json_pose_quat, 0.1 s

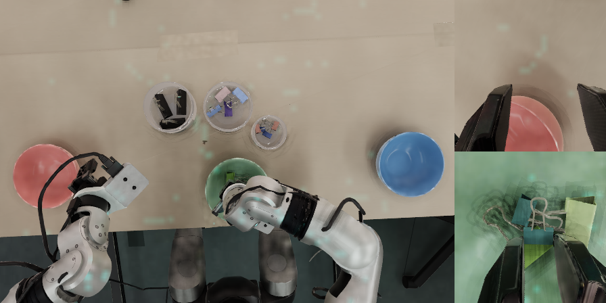R 248 -12 28, 10 6 -99, -77 64 -4, 18. L 295 227 111, 47 15 -87, -74 -48 -48, 44. Camera 338 -4 722, -2 1 -100, -3 -100 -1
{"right": {"position": [0.248, -0.012, 0.028], "rotation": [0.059, -0.425, 0.903, 0.007], "gripper": 0.018}, "left": {"position": [0.295, 0.227, 0.111], "rotation": [0.184, -0.843, 0.474, -0.174], "gripper": 0.044}}

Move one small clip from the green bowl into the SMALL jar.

{"right": {"position": [0.246, -0.015, 0.045], "rotation": [0.056, -0.424, 0.904, 0.004], "gripper": 0.000}, "left": {"rotation": [0.184, -0.843, 0.474, -0.175], "gripper": 0.045}}
